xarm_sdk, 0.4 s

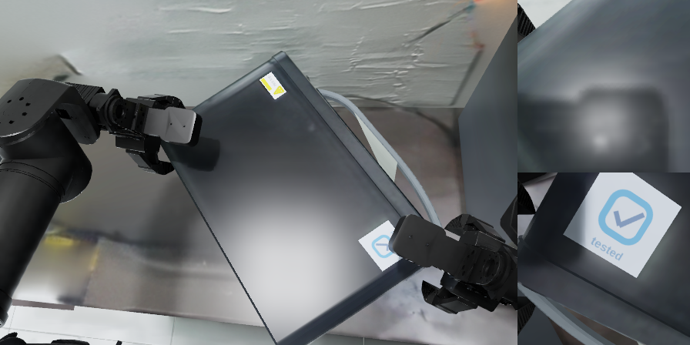R 264 47 201, 25 16 -95, 90 -39 18, 83. L 456 494 207, 22 -12 -97, -96 17 -24, 83. Camera 153 196 883, 33 19 -92, 8 -98 -18
right.set_servo_cartesian([264.1, 47.3, 201.2, 169.6, -13.9, 69.3])
right.set_gripper_position(743)
left.set_servo_cartesian([455.6, 493.7, 207.2, -166.2, -4.4, -101.3])
left.set_gripper_position(751)

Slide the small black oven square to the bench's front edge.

right.set_servo_cartesian([288.0, 68.7, 208.5, 168.0, -15.5, 69.0])
right.set_gripper_position(738)
left.set_servo_cartesian([442.3, 485.4, 189.1, -168.4, -5.0, -102.1])
left.set_gripper_position(739)
